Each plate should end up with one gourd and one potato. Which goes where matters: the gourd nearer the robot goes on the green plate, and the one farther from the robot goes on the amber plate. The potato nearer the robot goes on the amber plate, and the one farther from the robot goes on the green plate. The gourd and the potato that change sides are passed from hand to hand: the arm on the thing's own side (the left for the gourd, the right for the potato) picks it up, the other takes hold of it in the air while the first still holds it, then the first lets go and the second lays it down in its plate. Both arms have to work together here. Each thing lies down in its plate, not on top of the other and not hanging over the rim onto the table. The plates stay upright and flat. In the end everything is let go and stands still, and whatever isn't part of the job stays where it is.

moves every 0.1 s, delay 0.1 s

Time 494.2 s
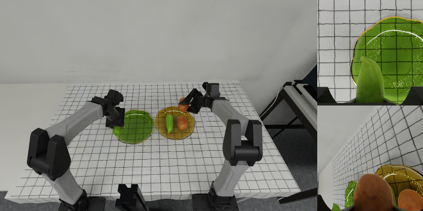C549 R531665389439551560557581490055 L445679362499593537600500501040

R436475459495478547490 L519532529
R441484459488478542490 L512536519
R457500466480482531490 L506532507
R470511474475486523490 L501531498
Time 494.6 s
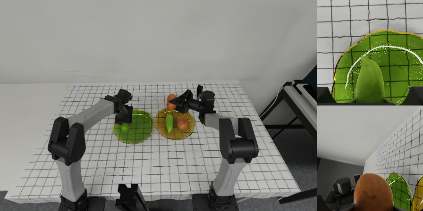C549 R513655383413506549516597516055 L452689373501592539600500499040

R483509483479491514490 L499529492497500502490
R490504489485494508490 L498524491497500502490
R493503491489496504490 L499516493498500502518
R494504492493497502490 L499510494498500502518
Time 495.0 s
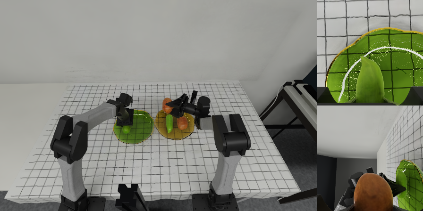C549 R509656379409500542501600502055 L452696373501592539600500499041

R494505493495497501490 L499508494498500502516
R494505493496498501490 L499508493
R494505494497498501490 L502494501
R496504496 L505481508
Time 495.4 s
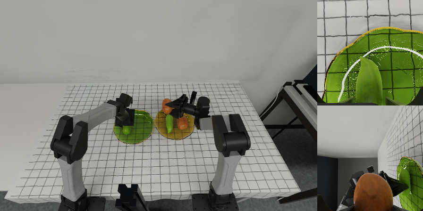C549 R508656378409500541500600498055 L452696372501592538600500498057

R498502499 L506453511500500500500
L506428512504500497500
L514424507505499482500
L522428503506499466500
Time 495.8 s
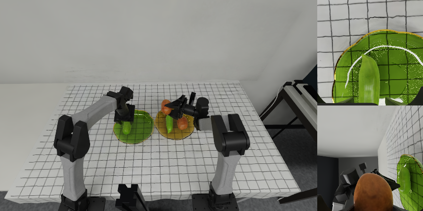C549 R507657377408501540499600496055 L453684373500594533600501498057

L529440498503499453516
L533447499502499446516
L539460495499501443506
L543471488495503442500
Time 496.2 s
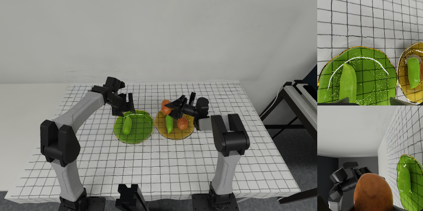C549 R507657377408501540499600497055 L461669378538582542591459499074

L545475485492505442500
L543472482490505441500
L544468483489505442500
L543470482485507444500
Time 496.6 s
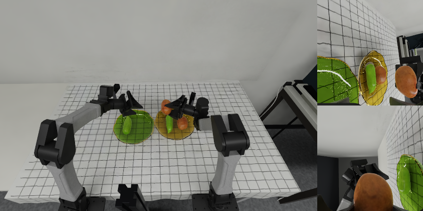C549 R507657377408501540499600497055 L475663382579541546551415489074

L544482485479508456500
L545504489470508469500
L538512494472506483500
L526506501481502491500
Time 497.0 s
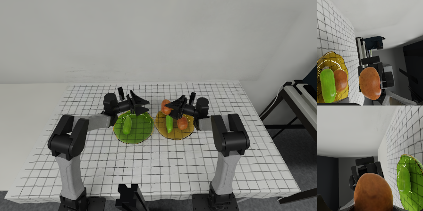C549 R507657377408501540499600497055 L489656381592503539507401489074

L512495506491500495500
L505488509498498497500
L501488508500498498500
L500492507
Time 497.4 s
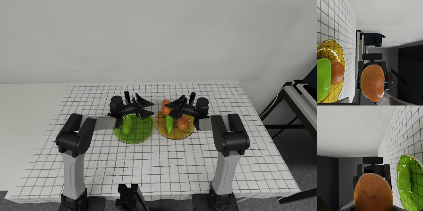C549 R507657377408501540499600497055 L494658380593503536503400502074

L500492507
L500492507
L500494506
L499498503
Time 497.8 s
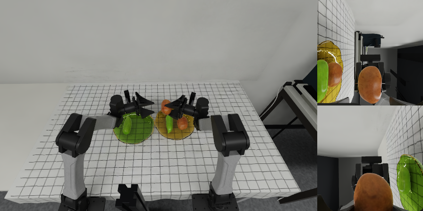C549 R507657377408501540499600497055 L494656381593502537502400502074

hold
hold
hold
R492500499
R483500497
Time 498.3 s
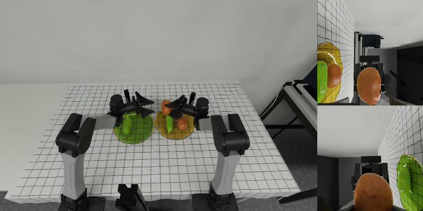C549 R507657377408501540499600497055 L494656381593502537501400502074

R474500495
R470500496500500500490
R471499498
R474498499
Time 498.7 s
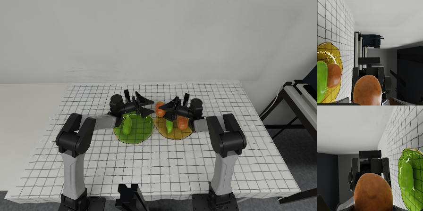C549 R498657373407501536499600496055 L494656381593502537501400502074

R477498501501503500490
R480498501501504500490
R483498502501504500490
R486498502501503500490
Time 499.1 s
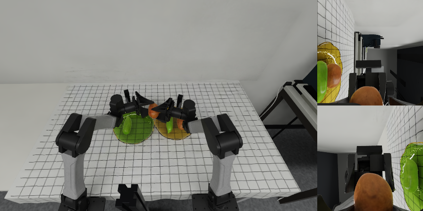C549 R490657371406501535500600496055 L494656381593502537501400502074

R492498503500503500490
R497498505
R500498505
R500498505
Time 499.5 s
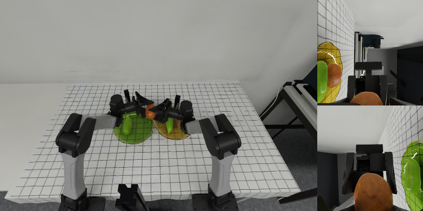C549 R487657370407501536500600496055 L494656381593502537502400502074

R501498505
R501498505
R501498505
R501498504
R501498504
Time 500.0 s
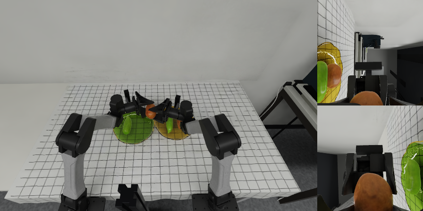C549 R487657371407501536500600496055 L494656381593502537502400502074

R501497503
R501497503
R501497503
R501497502
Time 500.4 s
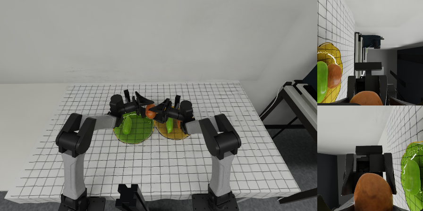C549 R487658371407502537500600496055 L494656382593502538502400502074

R500497502
R500497502
R500497502
R500497502
R500497501
R500498500
R500498499
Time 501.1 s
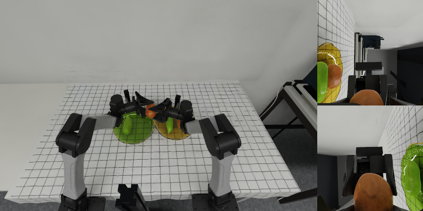C549 R487657372407502538500600496055 L494656382592502538502400502074

R500498499
R500498498
R500498498
R500499498
R500498498
R500499498
R499499498
hold
R500499499 L500500501500499500460
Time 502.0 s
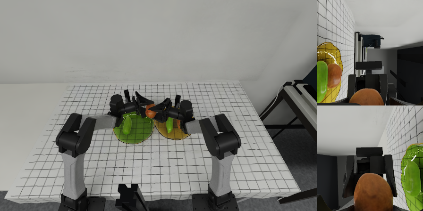C549 R487657372408502538500600496055 L494656381593502537502400502074

L500500501500499500460
R500502499 L500498500500500500473
R500503499 L500498500500499499477
R500503499 L500498500500499499477
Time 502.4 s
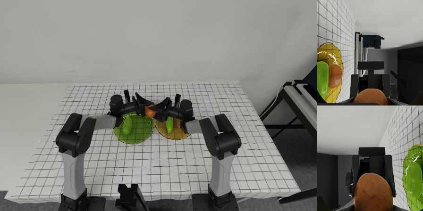C549 R486656372407500538499600497055 L494656381593502538502400502055

R501503500 L500498501500499500477
R501503499499500499520
R500503499499500499520 L500498501
R500502499499500500517
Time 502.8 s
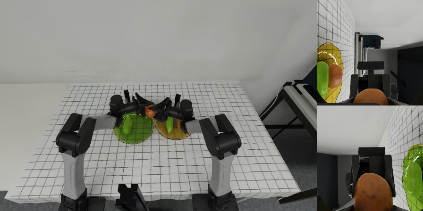C549 R486657372407501538500600496065 L494656381593502538502400502055

hold
R510500496 L489499497500500501490
R520501492 L479500493500500503490
R541501483500501491500 L471508490501501519490
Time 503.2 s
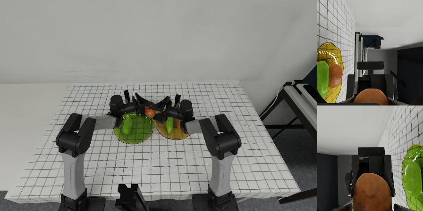C549 R487657372407501538500600496074 L494657381593503538502400504055

R559495477500502483500 L465511492504501534490
R568484474508502473500 L469506496516505544490
R567478475517500467500 L477496507528510547490
R562479479523498461500 L481498516532511551490
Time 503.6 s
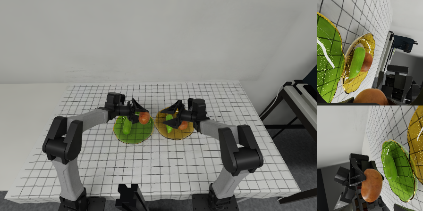C549 R506660363413529540520595475074 L484667374584545529538412527055

R561478490528497457500 L482508519529511554490
R557482499528497457500 L483520519523511557490
R555488504525498458500 L481533522517509558490
R544494507520499466500 L477550522512505557490
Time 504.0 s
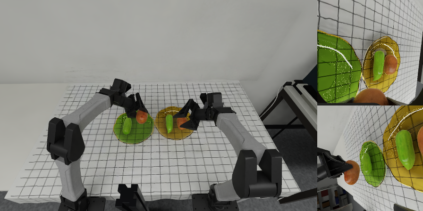C549 R524654354428556541555582485074 L480667374555577531580440507055

R535497507515500474500 L474556520509503554490
R524497508510501483500 L475556518508502545490
R515496508507501490500 L478552517507502535490
R510493507506501494500 L482545514505501523490
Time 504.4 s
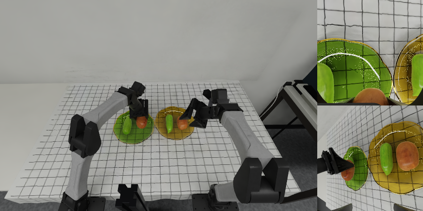C549 R532655354442567546573568494074 L476683376514593533599485500055

R507492506505501497500 L488539511504501514490
R506491506504501498500 L491532505502502509490
R505490505504501498500 L493531498498503507490
R504492504503501499500 L495524497497503506517
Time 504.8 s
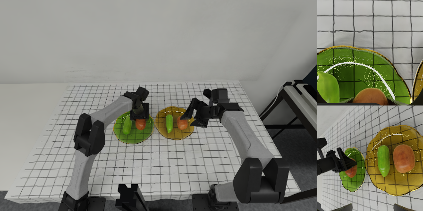C549 R533655355444568548576565496074 L473692380503592539600497501055

R502495502 L497520497497503505517
R501498501 L498518497497503504516
L498517496497503504500
L502507503498503504500
